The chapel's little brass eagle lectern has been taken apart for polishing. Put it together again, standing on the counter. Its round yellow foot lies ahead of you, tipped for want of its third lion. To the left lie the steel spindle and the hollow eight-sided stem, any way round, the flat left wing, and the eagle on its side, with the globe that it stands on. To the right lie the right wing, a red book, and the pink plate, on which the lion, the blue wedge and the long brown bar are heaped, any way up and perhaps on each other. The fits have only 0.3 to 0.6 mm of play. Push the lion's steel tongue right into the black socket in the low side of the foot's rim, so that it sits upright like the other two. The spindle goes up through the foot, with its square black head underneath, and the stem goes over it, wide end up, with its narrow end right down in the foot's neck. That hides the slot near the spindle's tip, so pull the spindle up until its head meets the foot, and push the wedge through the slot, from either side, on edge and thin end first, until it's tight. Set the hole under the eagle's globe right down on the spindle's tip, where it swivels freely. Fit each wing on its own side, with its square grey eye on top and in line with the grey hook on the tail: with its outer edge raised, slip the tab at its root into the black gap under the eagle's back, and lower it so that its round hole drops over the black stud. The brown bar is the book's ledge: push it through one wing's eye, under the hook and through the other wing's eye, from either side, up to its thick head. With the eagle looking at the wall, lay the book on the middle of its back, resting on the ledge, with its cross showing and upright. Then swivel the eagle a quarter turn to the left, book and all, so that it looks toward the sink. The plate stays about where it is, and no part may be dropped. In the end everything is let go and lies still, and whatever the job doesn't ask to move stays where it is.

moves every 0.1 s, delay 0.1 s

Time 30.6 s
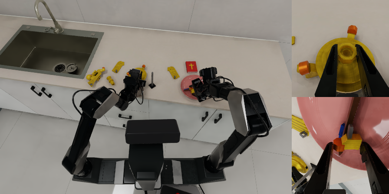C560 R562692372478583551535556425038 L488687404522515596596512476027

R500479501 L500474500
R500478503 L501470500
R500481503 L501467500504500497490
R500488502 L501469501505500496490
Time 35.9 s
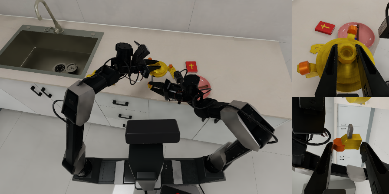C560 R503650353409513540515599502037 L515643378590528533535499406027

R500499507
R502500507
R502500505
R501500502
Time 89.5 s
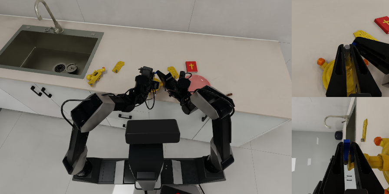C560 R514670388442500582505600504008 L508666385534522592594500465010

R494500496
R495500496
R495500497
R496500497
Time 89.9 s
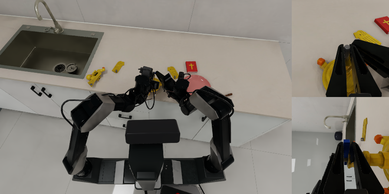C560 R512670387443500582505600503008 L508666385534522592594500466010

R496500498
R496500498
R497500498
R497501497
R497501498
R497500498
R497500498
R497500498
R500500500500500500494
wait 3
R499500499 L501500500
R498500499 L502500501
R496500498 L504500502
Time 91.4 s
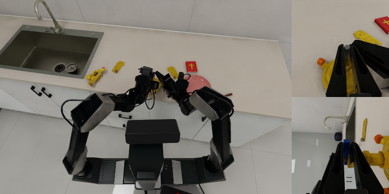C560 R512670387444500583505600503008 L508666385533522592594500466010

R494500497 L505500503
R493500496 L505500503
R491501495 L505500503
R491501495 L505500502
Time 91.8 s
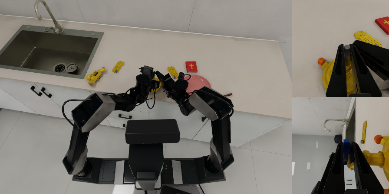C560 R513670388446500584505600503008 L508666386533522592594501466010

R491500495500496500494 L504500501
R490500494500496500494 L504500501
R490500494500496500494 L504500501
R490500494500496500494 L504500501
R490500494500496500494 L503500500
R490500494500496500494 L503499501
R490500494500496500494 L504500501
R492499495500496500494 L502500499
R494500496500496500494 L500500498
R495500497500496500494 L499501498
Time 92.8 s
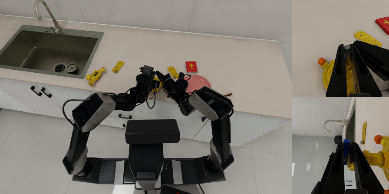C560 R513670388446500584505600503008 L508666386533522592594501466010

R497501499500496500494 L498501497
R497500499500497500514 L499501498
R498500499500499500512 L500501498
R500500500500500500509
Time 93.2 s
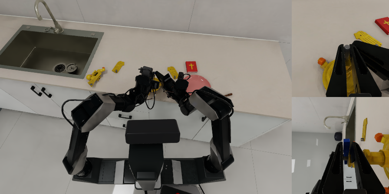C560 R511670386442500581505600503018 L508666385533521592594500466010

R505500503
R505500504
R505500504
R504500503
R503500502
R505500499500500500500
R506500496
R510499487500497500500
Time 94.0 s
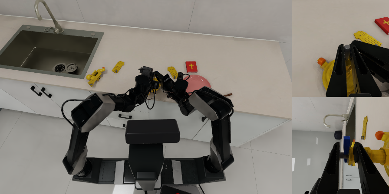C560 R512671386442501582505600503018 L508666385533521592594500466010

R513497480500495500500
R520493475500496500500
R524489472
R521489476
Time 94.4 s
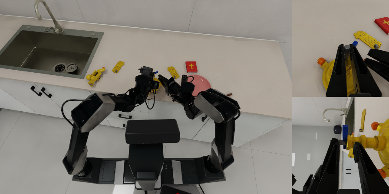C560 R518669378437502578506600502018 L508666385533521592594500466010

R520487476
R522486473
R525484470
R517487479
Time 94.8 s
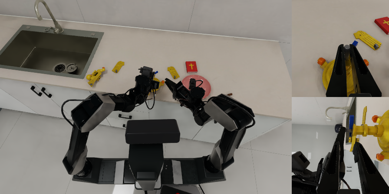C560 R526665369437501578505600503018 L508666385533521592594500466010

R517489479
R520489475
R524487471
R516489475502503496482
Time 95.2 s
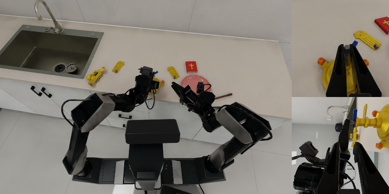C560 R533661361437501578505600503018 L508666385533521592594500466010

R508495479502505492482
R492505487503507488493
R481512494503508485500
R471520498502508484500
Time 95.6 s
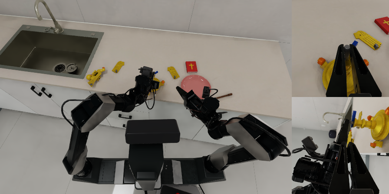C560 R534662356448506585521597506000 L508666385533521592594500466010

R469522500501508483500
R468522501501507483500
R468521501502508483500
R469523501502509483500
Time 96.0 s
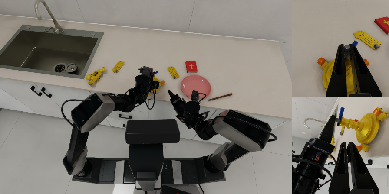C560 R524669357463513592544590505000 L508666385533521592594500466010

R468524501501508482500
R469524501501508482500
R469522502502509482500
R469523502502509482500
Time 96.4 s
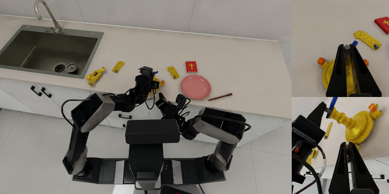C560 R514676357480516597564577500000 L508666385533521592594500466010

R469523502502509482500
R470523501502509483500
R472522501502509484500
R480516501501505489500
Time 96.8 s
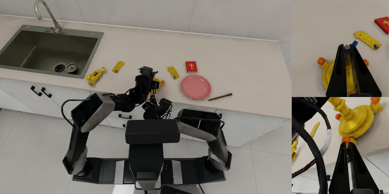C560 R504683358498514599580560493000 L508666385533521592594500466010

R485514503501504492500
R489512504501505493500
R489512504501504494500
R494513505500502495500
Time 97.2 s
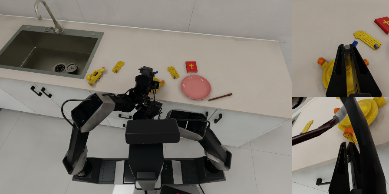C560 R500688359505513599585552489000 L508666385533521592594500466010

R498510505
R499508505
R500506506
R500505505
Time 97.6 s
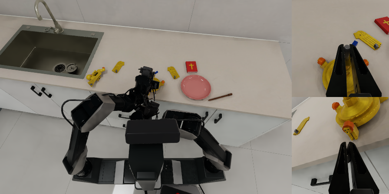C560 R499691361506513599586550489000 L508666385533521592594500466010

R500505505
R500506505
R501505505
R501504503
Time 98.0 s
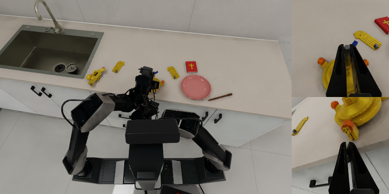C560 R499692362506513599586550489000 L508666385533521592594500466010

R500502501
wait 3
L500500501
L501500503
L502500505
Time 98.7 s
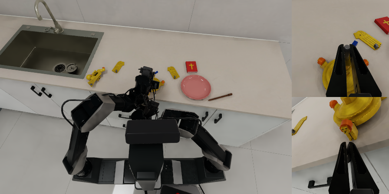C560 R499693363506513599586550489000 L508666385533522592594500466010

L503500507
L502500507
L501500507
L500500506
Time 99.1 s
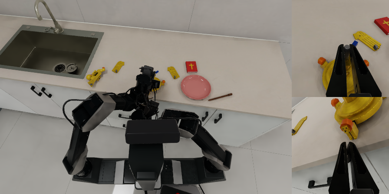C560 R499693363506513599586550489000 L509666386534522592594500465010

L500500505
L499500504
L499500504
L499500504
L499500504
L499500503
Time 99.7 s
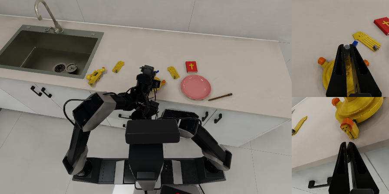C560 R499693363506513599586550489000 L509666387534522591594500465010

L499500502
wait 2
R501500501
R502501502
R503502505
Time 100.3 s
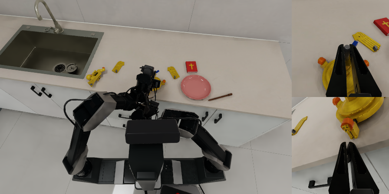C560 R499692363505512599586551489000 L509666387534521591594500465010

R504503507
R504503506
R504503505500500499500
R504503506
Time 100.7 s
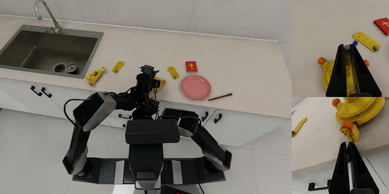C560 R499693365505512599586551489000 L509666387534521591594500465010

R505503506
R505503506
R505502506
R504502505
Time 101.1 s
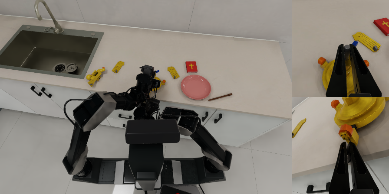C560 R500693367505512599586550490000 L509666387534521591594500465010

R505502506
R504502507
R505502506
R505502506
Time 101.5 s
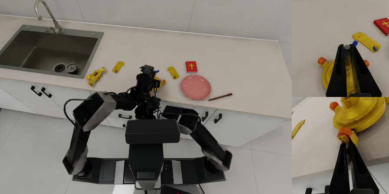C560 R501693370505512599586550490000 L509666387535521591594500465010

R505501507
R506501507
R500500500500500500500
R500500500
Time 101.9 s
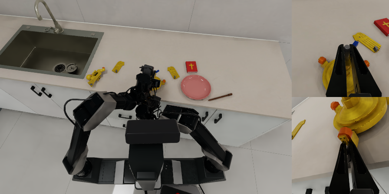C560 R501693370504512599586550491000 L509666387534521591594500465010

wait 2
R500501498
R500501496
R499500492 L500500499500500500514
R497500488500501499500 L500500499500500500513
R496498484 L500500500500500500510
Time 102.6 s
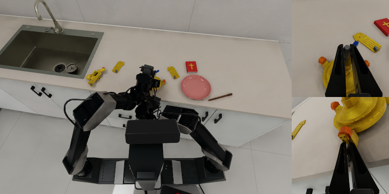C560 R500693368505512599586550490000 L509665387534520592594500465020

R496497483500501500500 L501504500
R497491482 L500505497
R497486481 L498503494
R498484479500500500500 L494499486
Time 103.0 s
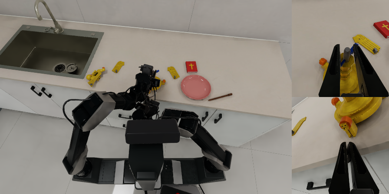C560 R499692362506512599586550489000 L509665387534521592594500465021

R500485478 L491493480
R508489488497499497500 L486484476499501500500
R516492498495498495500 L482480475498502500500
R518493504495499496500 L483481480
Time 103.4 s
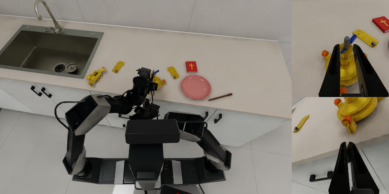C560 R501688357505515599588546489000 L504661379535522591593500464021

R523494512495499495524 L482481481498501500500
R527496518493498493524 L481482480496501501500
R534495523492499492518 L478478478496501501500
R524494516495500495500 L485480485
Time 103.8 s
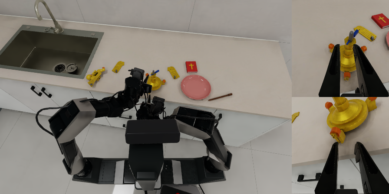C560 R510688363503524597593535488023 L497654371535526590593500463021

R524494516495500495500 L484485490498501499520
R526496518493498492500 L479493491495502501520
R535496524492499491500 L473491490494502501512
R525494516495500496500 L479488495497500499500
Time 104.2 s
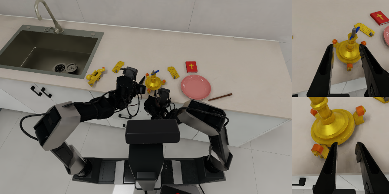C560 R518687371504532595596524488024 L490649366537530588592498461041

R524494516495500496500 L477495501495501500500
R525496518493498493500 L472506506491502502500
R534493524493500492500 L462506510490501502500
R524493517496500495500 L474500507495500500500
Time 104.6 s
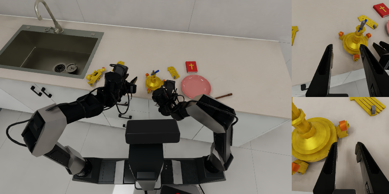C560 R528686378505540591599513489024 L480649367540540583591495458041

R521494516496500496500 L473501508495500500500
R522497518494498494500 L470507508491503501500
R529496523493499493500 L460509513490501502500
R521495517496501496500 L472502510494499501500
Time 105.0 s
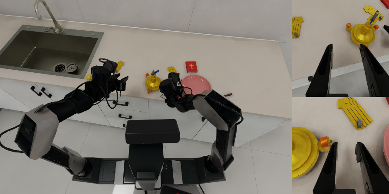C560 R536686385507547588600503491024 L469651369542548577589491456041

R515497514498501498500 L472503510494500501500
R510501514498499498500 L470506509492503501500
R513504517497500498500 L460508514490501502500
R510504512 L472506510493500501500
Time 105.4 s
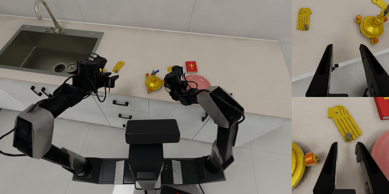C560 R540685391508549587600500491024 L458653372544556570588488454041

R505504508 L473506511493500501500
R502504506 L470507510491502501500
R501504506 L461508514490500501500
R501503504 L472507510493500501500
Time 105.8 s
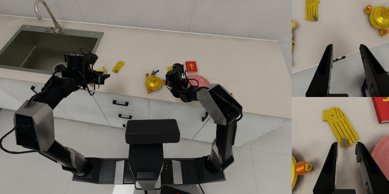C560 R542687393509550586600499490024 L447655375546563562587484453041

R501501502 L473507510493500501500
L470507510491502501500
L461508514490501501500
L473507511492500501500
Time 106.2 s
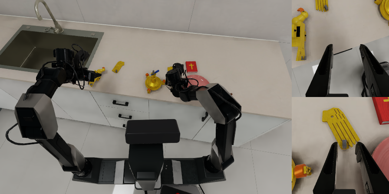C560 R542687394509550586600499490024 L435657377546570554585481452041

L477511514493500501500
L477515517492502501500
L475516519492501500500
L484524523493500500500
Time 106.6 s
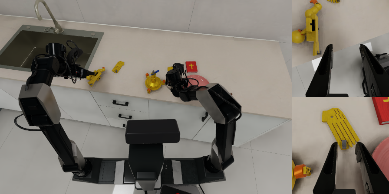C560 R542687394509550586600499490024 L426662382546576546585477452041

L493526525495500500500
L497528526496501500500
L499528524496501500500
L500525521497501500500
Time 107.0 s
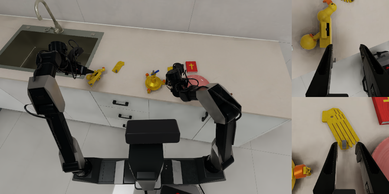C560 R542687394509550586600499490024 L424671392547578542585475453041

L501519517498501500500
L501515513
L501512510498501500500
L501509507
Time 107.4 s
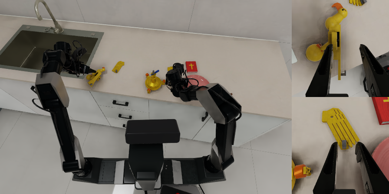C560 R542687394509550586600499490024 L424677397547579540584473453041

L502508507
L501508505
L501507505
L501507505498500500500
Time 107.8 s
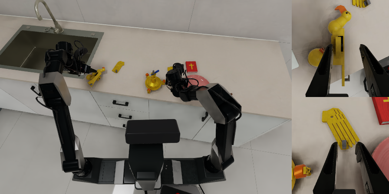C560 R542687394509550586600499490024 L424679399547579539584473453041

L501508506
L501507505
L501505502
L501502500
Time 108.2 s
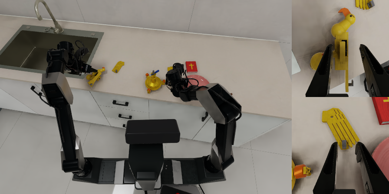C560 R542687394509550586600499490024 L424681401547580538584473453041

hold
hold
hold
R499503502 L501504501501500498500
R499506505 L502508501503499497500
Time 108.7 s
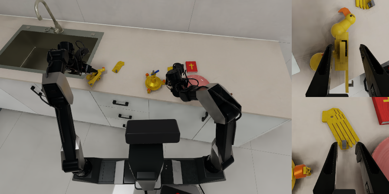C560 R542687394509550586600500490024 L424682402547579539584473453041

R499511507 L502512500503497496500
R500514507499499500500 L502512498502497496500
R500513506 L502511498502498496500
R501508504 L501508499501499497500
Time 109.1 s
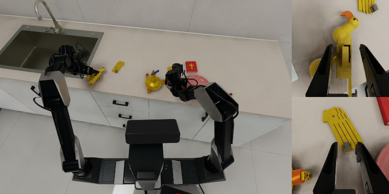C560 R541690397507550587600500491024 L425686402550575544584472454041

R500507503 L501507499
R500508503 L501507501
R500509503 L501507501
R500507502 L501506500
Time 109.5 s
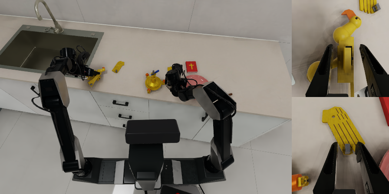C560 R541692398507550587600500491024 L425688403550574545584471454041

R501506502 L501505500
R501506502 L501505500
R501505501 L501504500
R500504500 L501503500
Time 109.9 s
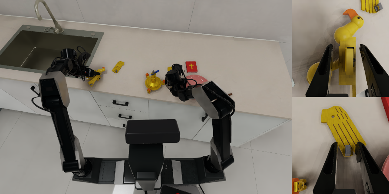C560 R541694399507550586600500491024 L425689403550574545584471454041

R500502499500500500476 L501502500500500499460
R500502499500500500476 L501501500500500499460
R500502499500500500488 L500501499499500499472
R500502499499500500495 L500501499499499499477
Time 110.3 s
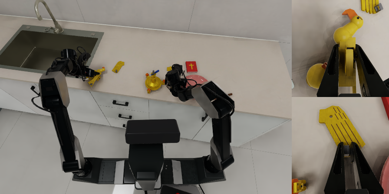C560 R541694399507549587600501491007 L426690403550573545584471453024

R500502499499500500495 L500501499499499499476
R500501500500500500495 L500501500500500500476
hold
hold
